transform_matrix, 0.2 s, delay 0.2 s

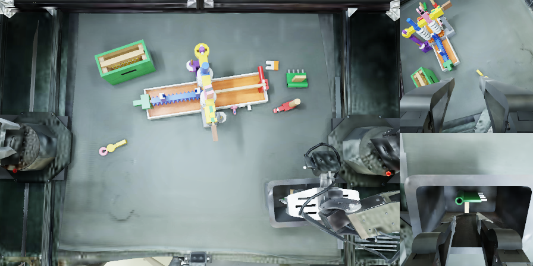R -121 -267 94, -1 0 -100, -7 100 0, 29. L 11 308 320, 0 -68 -73, -92 28 -27, 32. Camera -5 -7 717, 7 1 -100, 1 -100 0
right matrix: -0.998 -0.070 -0.008 -0.121 -0.070 0.998 0.002 -0.267 0.008 0.003 -1.000 0.094; gripper: 0.029
left matrix: -0.390 -0.921 0.000 0.011 -0.673 0.285 -0.682 0.308 0.628 -0.266 -0.731 0.320; gripper: 0.032

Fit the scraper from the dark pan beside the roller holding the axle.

right matrix: -0.997 -0.073 -0.007 -0.120 -0.073 0.997 0.000 -0.268 0.007 0.000 -1.000 0.080; gripper: 0.028
left matrix: -0.390 -0.921 0.001 0.011 -0.673 0.284 -0.683 0.309 0.629 -0.266 -0.731 0.320
